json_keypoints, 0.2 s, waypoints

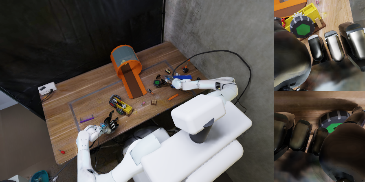R 554 -300 9, 36 54 -76, -84 54 -1, 89, tips 23 -108 247, 24 -217 246, 32 -137 143, 51 -142 133, 63 -143 118. L 415 204 98, 42 -91 0, -31 -15 -94, 82, tips -52 121 237, -54 217 236, -17 148 143, 1 156 132, 19 160 122. Camera -127 333 1249, 48 -28 -83, -50 -86 0
{"right": {"points": [511.3, -364.4, 100.8, 599.8, -329.4, 9.5, 508.1, -270.0, 8.8], "thumb": [23.4, -107.8, 246.6], "index": [24.2, -217.3, 246.2], "middle": [31.6, -137.0, 143.3], "ring": [50.8, -142.0, 132.8], "little": [62.5, -143.5, 118.2]}, "left": {"points": [364.9, 312.9, 97.9, 399.0, 196.3, 50.3, 430.8, 211.3, 146.2], "thumb": [-52.1, 120.8, 236.7], "index": [-54.3, 216.7, 236.0], "middle": [-17.1, 148.2, 143.2], "ring": [0.6, 156.0, 132.3], "little": [18.9, 160.3, 121.9]}}

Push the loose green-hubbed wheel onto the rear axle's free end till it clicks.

{"right": {"points": [511.1, -363.5, 98.0, 582.9, -317.7, 6.4, 523.6, -279.3, 6.4], "thumb": [27.8, -118.6, 247.2], "index": [29.1, -204.6, 247.5]}, "left": {"points": [365.1, 313.0, 98.3, 398.8, 196.3, 49.5, 431.4, 211.5, 147.5], "thumb": [-52.0, 121.1, 236.7], "index": [-54.1, 216.3, 236.0], "little": [18.9, 160.4, 121.8]}}
